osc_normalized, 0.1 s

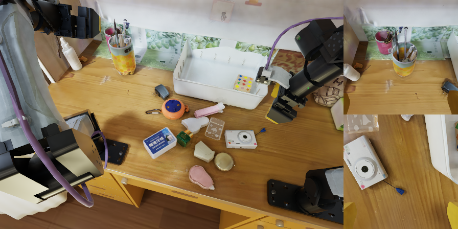R 207 -179 127, 6 29 -95, 98 -22 -1, 85. L 190 360 302, 84 2 -55, 3 -100 0, 93. Camera -198 20 560, 56 13 -82, 25 -97 1

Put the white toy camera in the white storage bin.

[-0.050, 0.008, -0.011, 0.013, 0.003, 0.106, -0.83, 0.000, 0.000, 0.000, 0.000, 0.000, 0.000, -1.00]
